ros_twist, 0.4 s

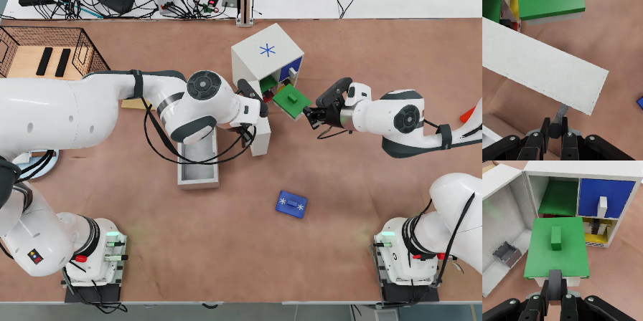R 401 -206 180, 49 45 -74, 68 -73 0, 17. L 319 21 207, 16 -24 -96, -82 -57 0, 18. Camera -90 27 1044, 34 0 -94, 0 -100 0

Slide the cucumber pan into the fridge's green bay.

right_twist: {linear: {x: -0.001, y: -0.001, z: 0.000}, angular: {x: 0.00, y: 0.00, z: -0.01}}
right_gripper: {position: 0.000}
left_twist: {linear: {x: 0.000, y: 0.000, z: 0.000}, angular: {x: 0.00, y: 0.00, z: 0.00}}
left_gripper: {position: 0.000}
